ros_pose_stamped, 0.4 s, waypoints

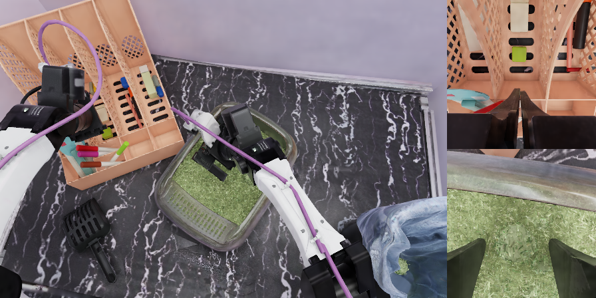R 463 57 41, 21 60 -77, 94 -34 -1, 81. L 460 360 121, 44 27 -85, 52 -86 0, 0. Camera 229 2 775, 33 5 -94, 15 -99 0
right_pose: {position: {x: 0.4627, y: 0.0565, z: 0.0406}, orientation: {x: -0.773, y: -0.537, z: -0.272, w: 0.198}}
right_gripper: {position: 0.0813}
left_pose: {position: {x: 0.4602, y: 0.3598, z: 0.1210}, orientation: {x: -0.927, y: -0.258, z: -0.261, w: 0.075}}
left_gripper: {position: 0.0000}

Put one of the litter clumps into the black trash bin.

right_pose: {position: {x: 0.4607, y: 0.0562, z: 0.0386}, orientation: {x: -0.773, y: -0.541, z: -0.268, w: 0.196}}
right_gripper: {position: 0.0411}
left_pose: {position: {x: 0.4606, y: 0.3590, z: 0.1206}, orientation: {x: -0.926, y: -0.256, z: -0.265, w: 0.078}}
